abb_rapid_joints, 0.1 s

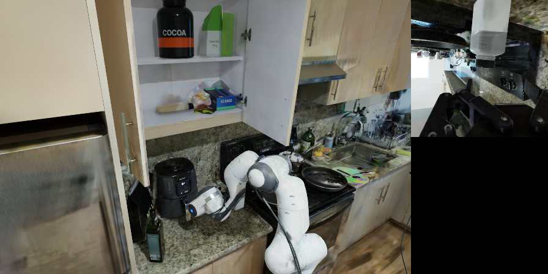R joints -6 17 26 -128 -94 98 137, 595 -56 185, 43 -88 -21, 89 45 -8, 87. Camera -436 609 1047, 83 -41 -38, -45 -89 0
MoveAbsJ [-6.0,16.9,25.7,-128.0,-94.0,97.5,136.8], vmax, fine, tool0;
g_MoveTo 87.4;

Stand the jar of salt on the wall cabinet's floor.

MoveAbsJ [-4.6,21.7,24.3,-125.1,-96.0,91.7,141.1], vmax, fine, tool0;
g_MoveTo 87.8;
